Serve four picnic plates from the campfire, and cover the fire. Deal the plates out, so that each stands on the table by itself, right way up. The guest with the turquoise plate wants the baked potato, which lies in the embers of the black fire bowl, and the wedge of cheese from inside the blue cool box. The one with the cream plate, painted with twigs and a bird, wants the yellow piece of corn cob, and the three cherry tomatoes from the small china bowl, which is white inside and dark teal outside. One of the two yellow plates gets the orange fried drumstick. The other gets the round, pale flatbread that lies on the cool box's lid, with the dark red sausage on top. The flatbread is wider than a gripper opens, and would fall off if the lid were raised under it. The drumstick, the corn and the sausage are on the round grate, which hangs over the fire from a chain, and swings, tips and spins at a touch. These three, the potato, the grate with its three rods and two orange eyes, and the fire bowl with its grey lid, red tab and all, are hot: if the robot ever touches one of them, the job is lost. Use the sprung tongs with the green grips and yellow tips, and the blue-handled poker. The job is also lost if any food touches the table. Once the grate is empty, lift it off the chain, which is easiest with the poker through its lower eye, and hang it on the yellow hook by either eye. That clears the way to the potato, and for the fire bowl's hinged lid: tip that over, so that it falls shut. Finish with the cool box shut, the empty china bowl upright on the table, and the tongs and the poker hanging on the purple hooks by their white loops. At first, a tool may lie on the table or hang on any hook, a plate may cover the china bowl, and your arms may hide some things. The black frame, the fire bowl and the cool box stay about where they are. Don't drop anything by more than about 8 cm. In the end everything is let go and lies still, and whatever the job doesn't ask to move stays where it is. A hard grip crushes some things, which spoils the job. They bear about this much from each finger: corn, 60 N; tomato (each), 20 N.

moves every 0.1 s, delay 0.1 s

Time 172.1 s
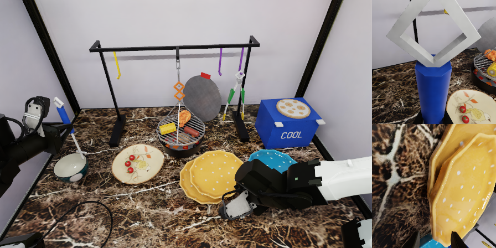C540 R538648343476579556451440563035 L409602373533524591594501466018

R494507506500499500500 L500502500
R494503505 L500502500
R495503505 L500502500
R494502506
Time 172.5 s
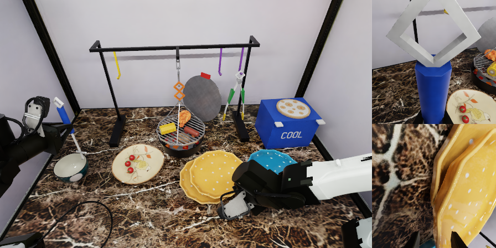C540 R537652344477580555450442564035 L409602373533524591594501466018

R493503506
R494503505
R495501503
R496498502
